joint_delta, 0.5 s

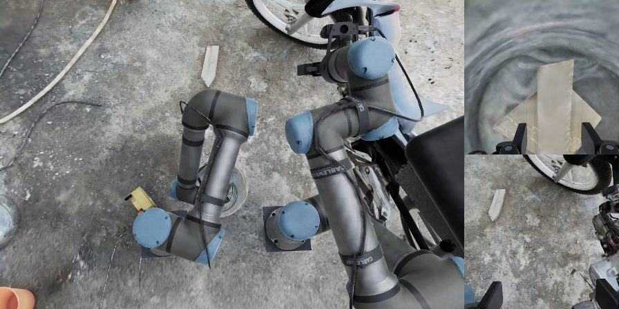R joints -73 -55 -110 -77 83 14, 379 -277 814, 50 1 -87, 2 -100 0, 88. L joints -110 -170 -139 36 95 -134, 211 29 50, -1 12 -99, 91 41 4, 55. Camera -118 -3 1587, 32 -3 -95, -4 -100 1

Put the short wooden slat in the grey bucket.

L500631419450500500501
